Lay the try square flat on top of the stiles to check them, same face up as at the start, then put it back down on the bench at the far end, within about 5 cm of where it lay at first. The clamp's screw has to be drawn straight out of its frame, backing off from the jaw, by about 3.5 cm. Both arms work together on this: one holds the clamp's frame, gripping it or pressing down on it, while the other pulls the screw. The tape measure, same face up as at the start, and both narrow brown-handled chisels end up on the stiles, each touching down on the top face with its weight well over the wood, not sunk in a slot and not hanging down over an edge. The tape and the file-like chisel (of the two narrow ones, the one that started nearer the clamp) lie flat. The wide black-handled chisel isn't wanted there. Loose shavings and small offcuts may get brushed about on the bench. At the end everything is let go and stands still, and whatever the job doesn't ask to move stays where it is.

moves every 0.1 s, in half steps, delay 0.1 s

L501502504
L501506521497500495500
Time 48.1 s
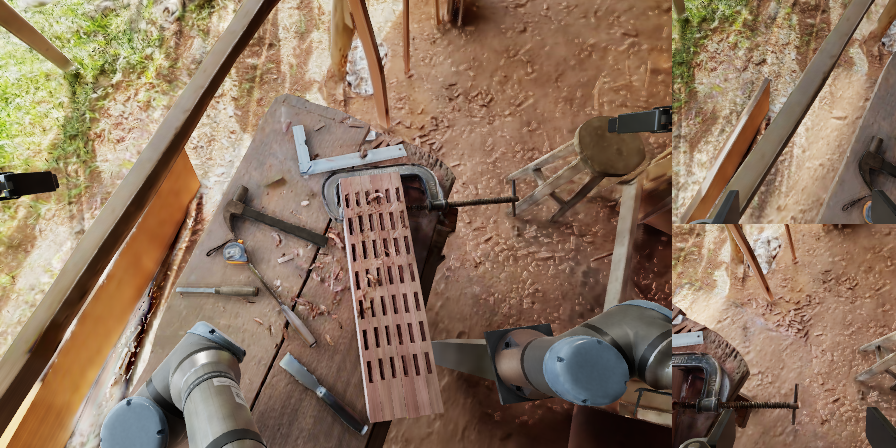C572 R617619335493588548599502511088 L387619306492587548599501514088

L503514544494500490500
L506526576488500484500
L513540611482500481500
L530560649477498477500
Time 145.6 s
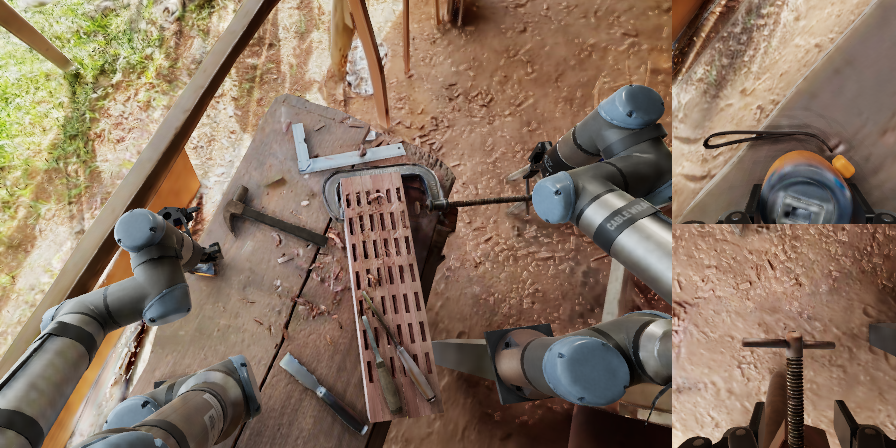C572 R618697341500600500508500400051 L417721295500600500594500535059

L500500500500500500460
L500500500500500500460
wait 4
L500488500
L500476500
L500464500
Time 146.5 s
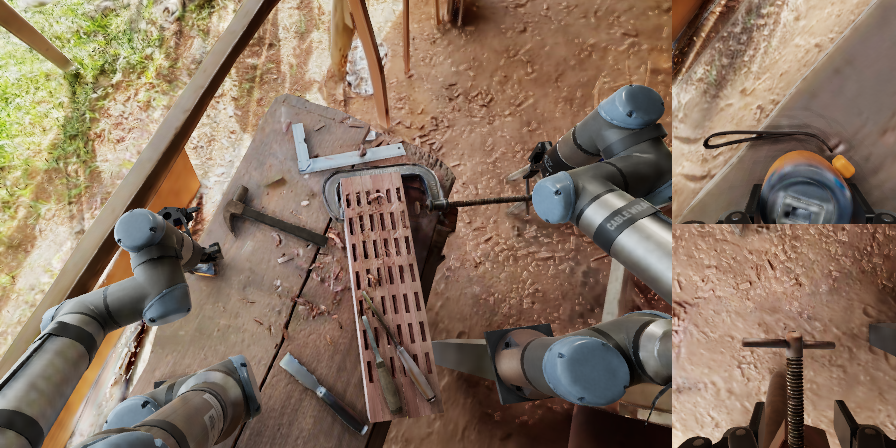C572 R618697341500600500508500400051 L417721295500600500594500535059

L499454502
L499450502
L499448502
L499448502
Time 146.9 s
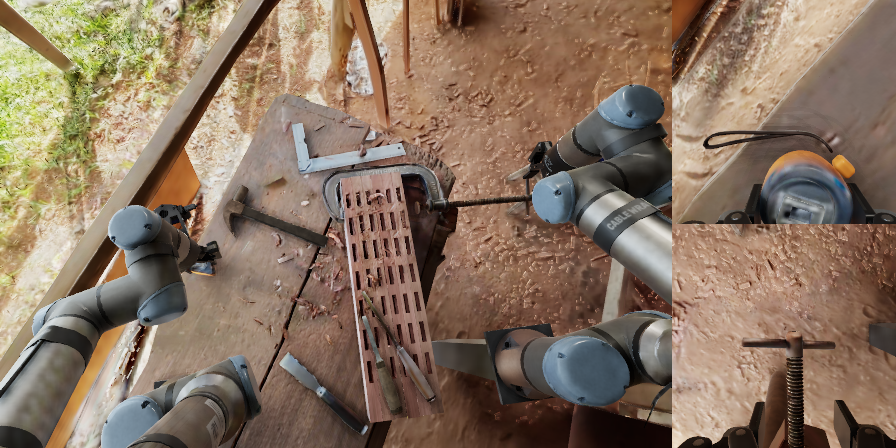C572 R618697341500600500508500400051 L417716295500600500594500535059

L499448502
L499448502
L499448502
L499460502
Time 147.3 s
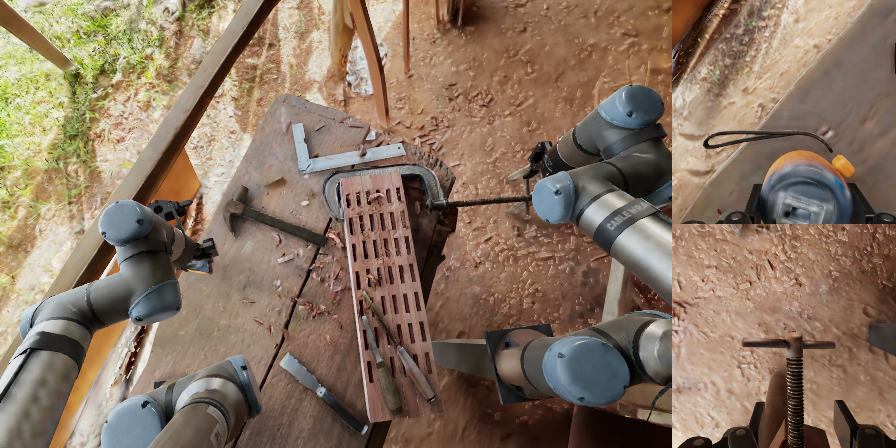C572 R618697341500600500508500400051 L417710295500600500594500535059

L499472502
L499484502
L499490502
L499496502
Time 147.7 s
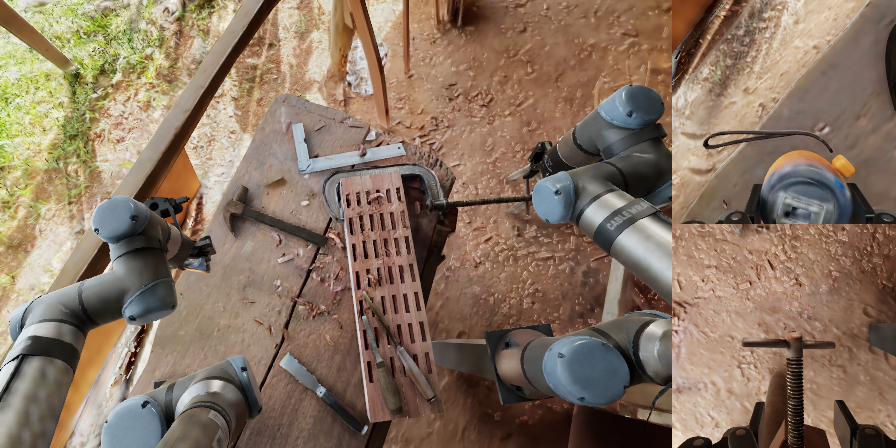C572 R618697341500600500508500400051 L417707295500600500594500535059

hold
hold
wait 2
L505500504
L520496512500506500490
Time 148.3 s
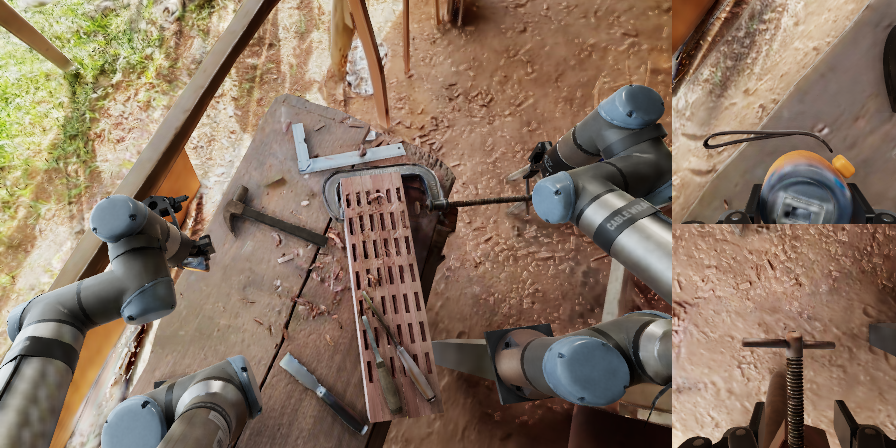C572 R618697341500600500508500400051 L417706296500600500594500535059

L545488525500512500490
L576478541500522500490
L612470553500530500490
L652464560500538500490
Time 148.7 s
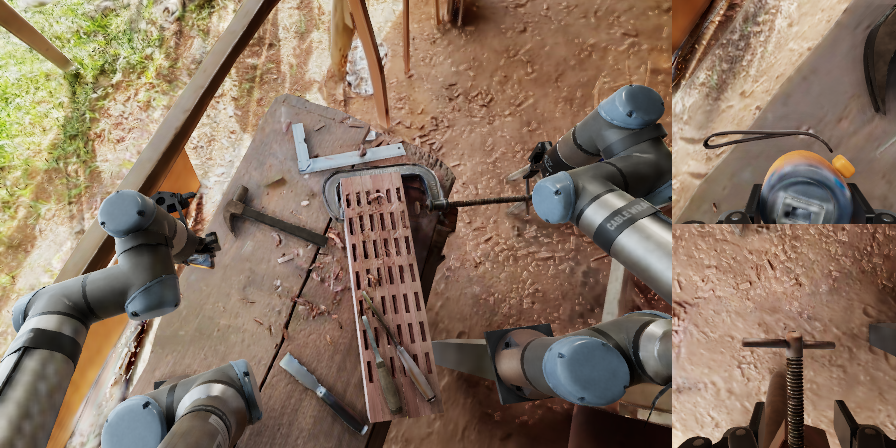C572 R618697341500600500508500400051 L422705298500600500595500531059

L691458560500546500490
L730456554500552500490
L765456539500556500490
L715466523500544500490
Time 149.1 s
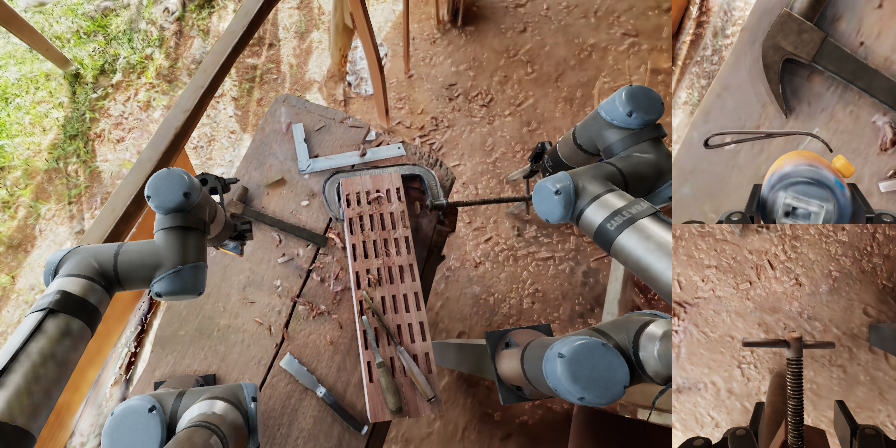C572 R618697341500600500508500400051 L443700306500600500599500513059

L736468502500546500490
L755468478500548500490
L706476475500538500490
L730476453500542500490
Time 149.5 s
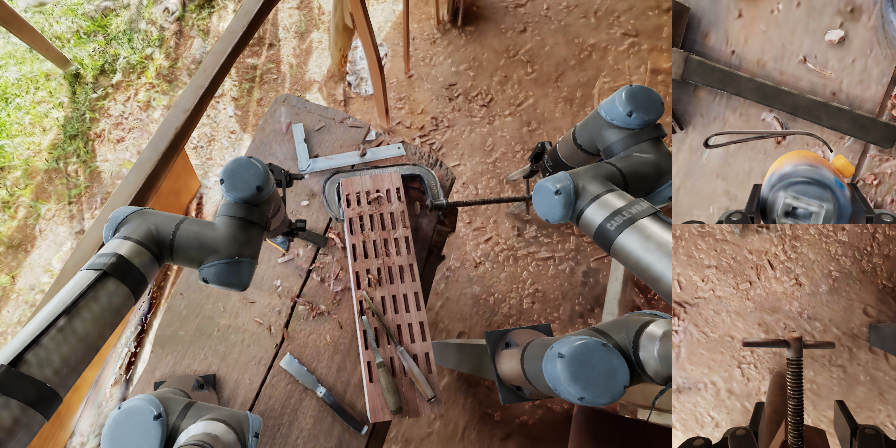C572 R618697341500600500508500400051 L471696308500600500600500493059

L745478428500544500490
L696484435500536500490
L712484413499538502490
L712486392499540502490
